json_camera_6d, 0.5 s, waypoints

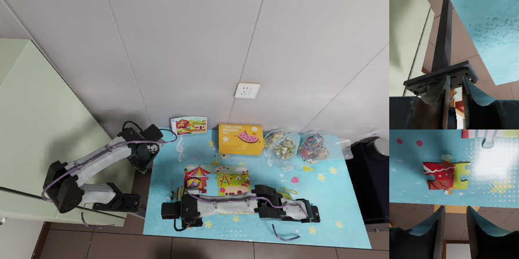R -10 398 870, 2 47 88, 100 -6 1, 28. L -227 177 906, 0 47 88, 86 46 -24, 16. Camera 1001, 1 -47 -88
{"right": {"position": [-0.010, 0.398, 0.870], "rotation": [-0.057, -0.881, 0.469, 0.998, -0.060, 0.008], "gripper": 0.028}, "left": {"position": [-0.227, 0.177, 0.906], "rotation": [0.516, -0.755, 0.405, 0.857, 0.456, -0.240], "gripper": 0.016}}

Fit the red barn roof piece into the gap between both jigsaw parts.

{"right": {"position": [-0.022, 0.407, 0.874], "rotation": [-0.028, -0.886, 0.464, 0.999, -0.017, 0.028], "gripper": 0.028}, "left": {"position": [-0.227, 0.177, 0.906], "rotation": [0.516, -0.754, 0.406, 0.857, 0.457, -0.239], "gripper": 0.016}}
